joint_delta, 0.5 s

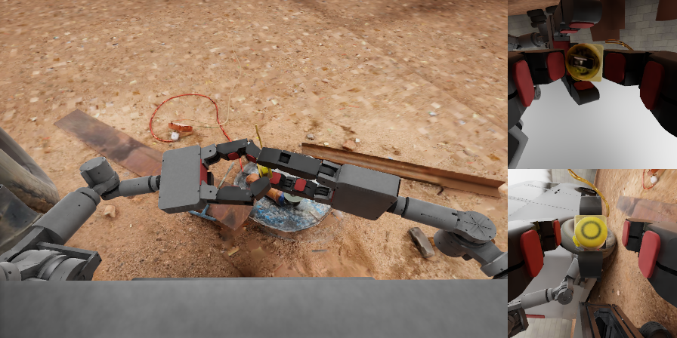R joints 100 -67 60 89 -70 39 -10, 513 -40 444, 40 91 -11, 15 -18 -97, 106. L joints -113 -92 99 -50 -106 82 -62, 525 -34 446, 6 -98 20, 98 10 20, 25. Torso joints 25. Base. Camera 139 0 951, 59 0 -80, 0 -100 0

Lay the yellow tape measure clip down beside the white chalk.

R502497495499495499503419 L500498501501500502503497 B500500500
